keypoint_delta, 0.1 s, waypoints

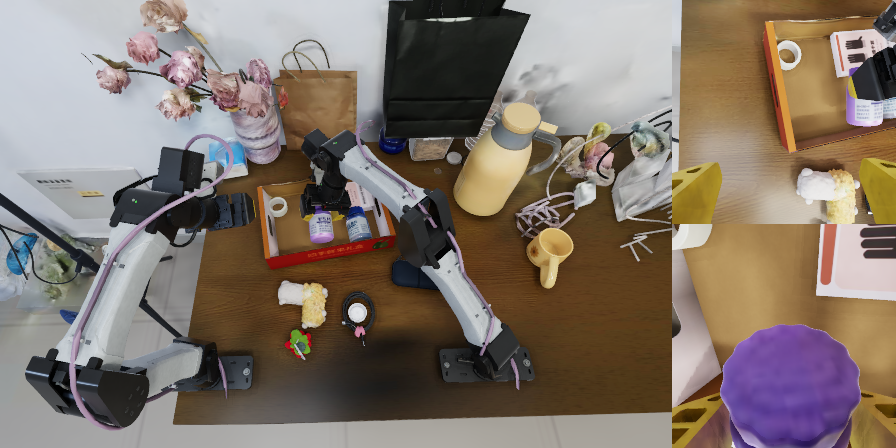R -60 835 492, -30 94 -16, 93 33 17, 57. L -239 668 402, 19 86 48, 97 -23 4, 79. Camera 919, -2 87 49, 100 2 0

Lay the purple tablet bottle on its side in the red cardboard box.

R500538499509498480500496481 L500498500506498501497501503
